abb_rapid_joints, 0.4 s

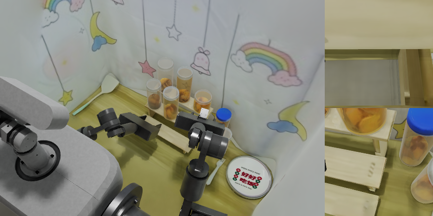R joints 129 -99 -98 -114 0 109 0, 517 -168 253, 68 17 -71, 20 -98 -4, 80. L joints 58 96 132 90 12 -83 -40, 498 69 58, 71 -3 -70, 4 100 0, 79. Camera -69 -349 1176, 49 31 -82, 52 -85 -1
T_ROB_R: MoveAbsJ [128.7,-99.2,-98.1,-114.3,-0.2,108.8,0.4], vmax, fine, tool0;
T_ROB_R: g_MoveTo 80.5;
T_ROB_L: MoveAbsJ [58.2,96.2,132.1,89.8,12.4,-82.5,-40.2], vmax, fine, tool0;
T_ROB_L: g_MoveTo 78.9;

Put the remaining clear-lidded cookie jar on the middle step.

T_ROB_R: MoveAbsJ [121.8,-99.7,-83.0,-117.7,-0.1,104.7,-16.2], vmax, fine, tool0;
T_ROB_R: g_MoveTo 80.6;
T_ROB_L: MoveAbsJ [57.8,96.6,132.0,89.6,12.7,-83.1,-40.1], vmax, fine, tool0;
T_ROB_L: g_MoveTo 79.3;
